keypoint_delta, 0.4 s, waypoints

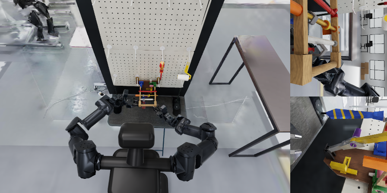R 89 1182 687, -57 25 78, 77 -16 61, 20. L -18 1057 637, 97 25 0, 0 0 -100, 5. Camera 1369, 0 83 55, 100 -1 0

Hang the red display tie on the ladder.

R500500500504499503497501498 L501499514500500504500499495
